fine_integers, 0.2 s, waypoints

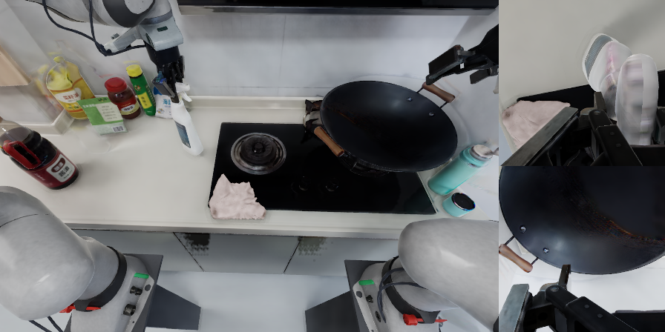R 352 -418 392, 49 -3 -87, -1 100 -4, 88. L 453 229 273, -1 0 -100, 98 -19 -1, 33. Camera -102 -3 687, 59 3 -81, 3 -100 -1
35248,-41836,39221,-257,26272,-495,8791,45320,22891,27319,-24233,-19936,83,3311

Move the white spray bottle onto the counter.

35249,-41836,39223,-257,26272,-495,8792,45152,23176,27489,-24207,-19958,61,32
